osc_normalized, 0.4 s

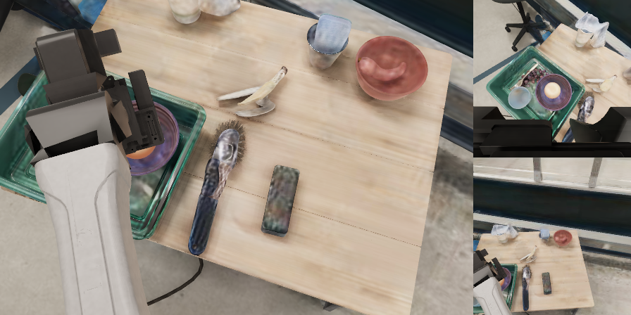R 339 241 202, 45 32 -83, 58 -81 0, 74. Camera 148 1 756, 37 12 -92, 31 -95 0

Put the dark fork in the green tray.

done
